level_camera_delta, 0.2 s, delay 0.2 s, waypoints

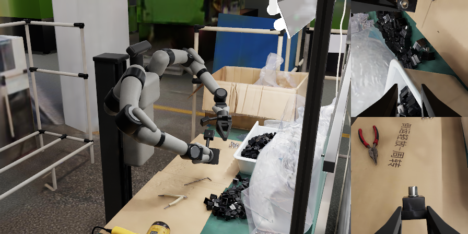R 153 757 1559, 24 48 84, 96 -1 -27, 23. L 230 707 1662, 2 58 -82, -2 82 58, 22. Base. Camera 860, 0 34 94, 100 0 0

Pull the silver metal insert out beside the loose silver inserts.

R500500500499499500477 L479506495498504499499 B499500500
